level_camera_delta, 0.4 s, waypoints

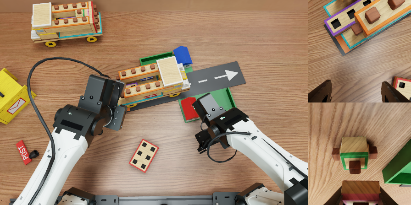R 246 826 208, 39 88 26, -47 -4 88, 31. L -118 730 236, 13 91 40, 95 0 -31, 54. Camera 899, 0 94 34, 100 0 0

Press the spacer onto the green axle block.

R506509497498499493469 L500500500500500500501
